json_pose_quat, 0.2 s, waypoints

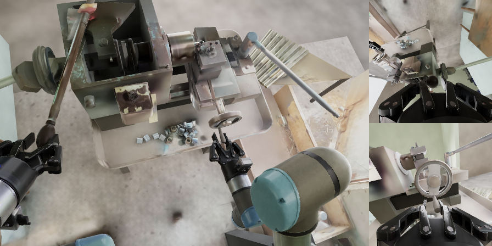R 495 -117 891, 96 -1 -28, -8 -97 -24, 38. L 510 373 1227, 66 -24 -71, 34 94 0, 45. Camera 315 190 1795, 27 -20 -94, -26 -96 13
{"right": {"position": [0.495, -0.117, 0.891], "rotation": [0.073, -0.794, 0.107, -0.594], "gripper": 0.038}, "left": {"position": [0.510, 0.373, 1.227], "rotation": [0.374, 0.158, 0.912, -0.065], "gripper": 0.045}}

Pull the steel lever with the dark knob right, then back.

{"right": {"position": [0.495, -0.103, 0.899], "rotation": [0.134, -0.778, 0.184, -0.585], "gripper": 0.037}, "left": {"rotation": [0.374, 0.158, 0.912, -0.064], "gripper": 0.044}}
